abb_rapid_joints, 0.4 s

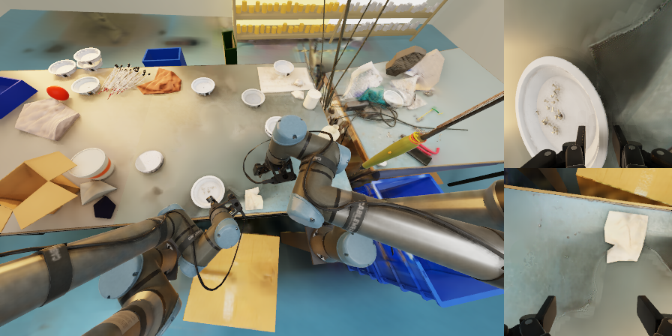R joints -29 -78 -121 -70 89 -128, 308 -119 183, 0 0 -100, -14 99 0, 87. L joints -139 -92 -149 -24 123 9, 223 142 33, 46 27 -84, -70 -47 -54, 32. Camera 89 7 757, 40 -8 -91, -8 -100 5
T_ROB_R: MoveAbsJ [-29.4,-78.2,-121.3,-70.3,88.6,-127.8], vmax, fine, tool0;
T_ROB_R: g_MoveTo 87.1;
T_ROB_L: MoveAbsJ [-139.1,-92.4,-148.6,-23.8,122.7,8.8], vmax, fine, tool0;
T_ROB_L: g_MoveTo 32.1;

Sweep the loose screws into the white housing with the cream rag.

T_ROB_R: g_MoveTo 87.6;
T_ROB_L: MoveAbsJ [-143.0,-84.0,-144.7,-38.8,123.2,4.1], vmax, fine, tool0;
T_ROB_L: g_MoveTo 49.3;
